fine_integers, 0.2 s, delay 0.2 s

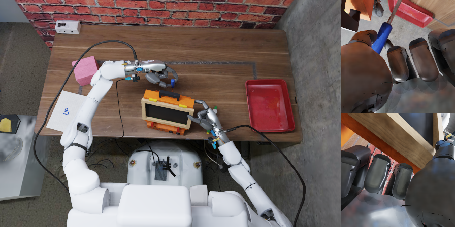R 408 -125 228, 24 96 17, -94 19 27, 65, tips -27 -120 250, -26 -198 252, -3 -137 150, 18 -140 143, 34 -152 127. L 508 -35 303, -56 -68 -47, 77 -63 -1, 14, tips -42 154 234, -42 177 235, -19 146 142, 0 150 132, 19 159 122. Camera 29 -29 1306, 32 0 -95, 3 -100 1
40763,-12486,22779,-7700,13311,13018,6514,-2695,-11952,25047,-2619,-19819,25156,-337,-13711,14995,1815,-14014,14284,3408,-15178,12680,50848,-3463,30329,21460,10208,-12926,1441,-4159,15436,23410,-4221,17679,23483,-1900,14558,14183,-21,15049,13160,1896,15879,12215

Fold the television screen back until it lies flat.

40832,-12677,22955,-7692,13308,13004,6644,-2695,-11952,25047,-2619,-19819,25156,-336,-13711,14995,1815,-14014,14284,3408,-15178,12680,50941,-3318,31986,21454,10165,-12880,0,-4160,15408,23422,-4196,17615,23460,-1900,14558,14182,-21,15049,13160,1896,15879,12215
